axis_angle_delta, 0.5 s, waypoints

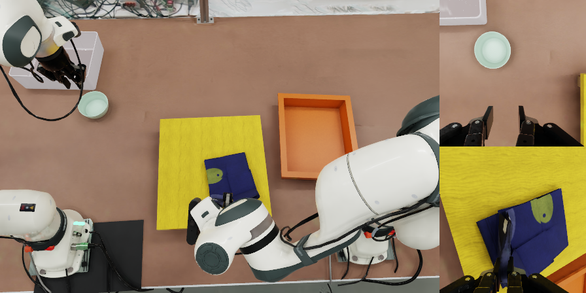R 31 -55 160, 47 -14 -87, 87 -10 48, 12. L 400 418 312, 0 1 -100, -9 -100 -1, 36. Camera -159 -10 1099, 39 -2 -92, -4 -100 1

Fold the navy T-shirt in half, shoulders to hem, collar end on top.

right position: -1.0 0.4 -1.3; rotation: -0.11 -0.88 0.46 1.3; gripper: 0.0
left position: 0.0 0.0 0.0; gripper: 3.6
